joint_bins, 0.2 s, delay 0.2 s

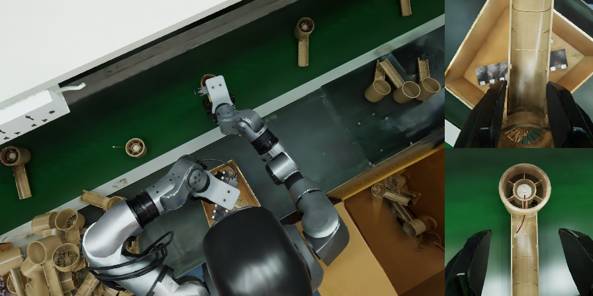R joints -64 -14 6 24 51 56 -42, 438 -114 73, 73 -10 -67, -14 -99 0, 56. L joints -109 52 -91 -24 -37 20 -65, 171 7 115, -33 -26 -91, -59 81 -2, 32. Camera 123 24 819, 21 -11 -97, -44 -90 1

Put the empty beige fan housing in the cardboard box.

128 128 128 128 128 128 128 175 128 129 128 128 129 127 127 0
